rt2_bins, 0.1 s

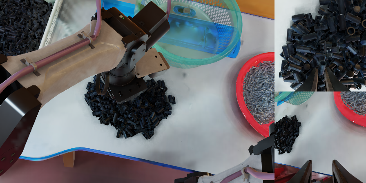R 55 -406 102, 75 16 -64, -29 -79 -54, 25. L 266 -190 42, 6 -14 -99, -97 -24 -2, 8. Camera -40 -31 759, 36 -24 -90, -26 -95 15

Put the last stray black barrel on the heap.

0 128 128 128 128 128 129 182 128 128 128 128 128 128 243
